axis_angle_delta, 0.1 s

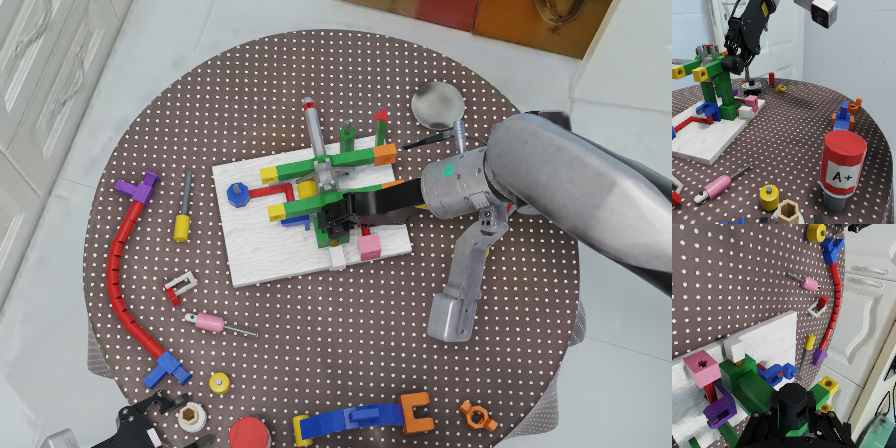R 448 11 126, -2 72 -70, -20 68 71, 24. L 233 166 31, 53 -77 -36, -82 -57 0, 44. Camera 123 -6 1075, 32 2 -95, 6 -100 0

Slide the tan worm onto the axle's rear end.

right position: 0.0 0.0 0.0; rotation: -0.70 0.01 -0.71 0.1; gripper: 0.0
left position: 0.5 -0.3 -0.1; rotation: 0.09 -0.81 0.57 0.3; gripper: 4.0
